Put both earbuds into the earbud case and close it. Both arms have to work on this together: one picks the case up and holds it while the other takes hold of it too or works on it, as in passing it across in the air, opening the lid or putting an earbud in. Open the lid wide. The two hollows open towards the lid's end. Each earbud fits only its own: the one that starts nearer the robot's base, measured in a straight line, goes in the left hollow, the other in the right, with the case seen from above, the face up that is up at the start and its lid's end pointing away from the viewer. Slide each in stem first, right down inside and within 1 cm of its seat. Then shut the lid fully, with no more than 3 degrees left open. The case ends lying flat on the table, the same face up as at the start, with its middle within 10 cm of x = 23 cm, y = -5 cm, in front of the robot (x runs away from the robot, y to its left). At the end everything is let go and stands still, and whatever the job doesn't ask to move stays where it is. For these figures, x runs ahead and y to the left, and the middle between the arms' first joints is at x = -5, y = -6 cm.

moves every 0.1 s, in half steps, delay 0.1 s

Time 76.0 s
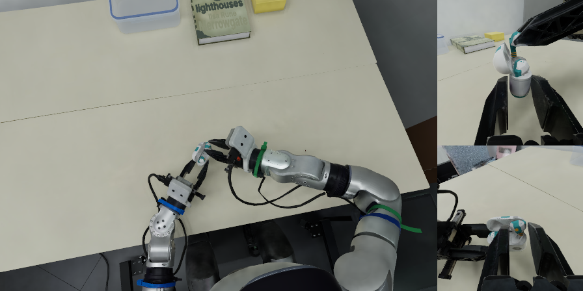C575 R492659298412535533540517590018e577636267 L491668293549503587587504451021e467662206

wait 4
R500504498
R500506498
R500510498
R500512498
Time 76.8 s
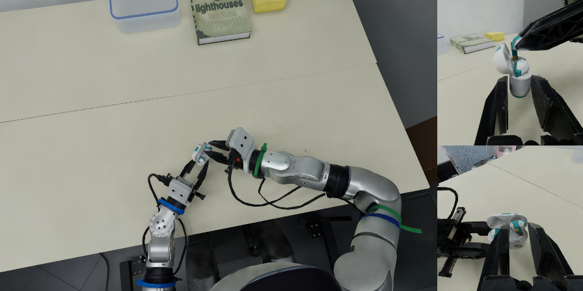C575 R492661297412535532540518590018e577637267 L491668293549503587587504451021e467662206

R499514496500500498500
R498512498
R500508498
R500504500
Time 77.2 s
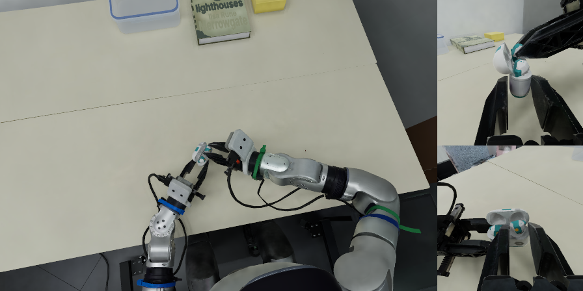C575 R492663297412536532540517590018e576638267 L491668293549503587587504451021e467662206

hold
hold
hold
R500500500500502500514
hold
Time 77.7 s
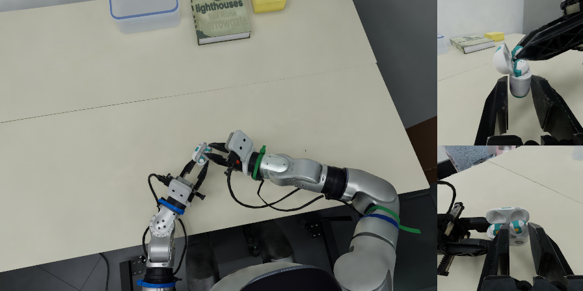C575 R492663297413536533541517590019e576638266 L491668293549503587587504450021e467662206

hold
R498498498498498500491
R499498496498498502490
R500500498498500500494
